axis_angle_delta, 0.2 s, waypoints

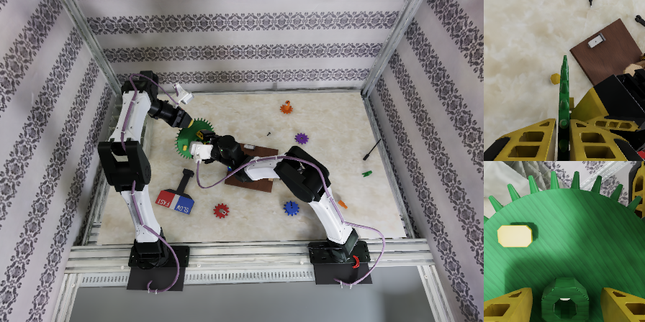R 393 183 128, 61 78 -17, 58 -29 76, 47. L 430 205 195, 16 -63 -76, -73 -60 33, 7. Camera -177 22 957, 50 0 -87, -2 -100 -1

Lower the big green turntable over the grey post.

right position: 0.4 -0.1 -0.1; rotation: -0.52 -0.84 -0.16 0.8; gripper: 4.7
left position: 0.0 0.0 0.0; gripper: 0.0
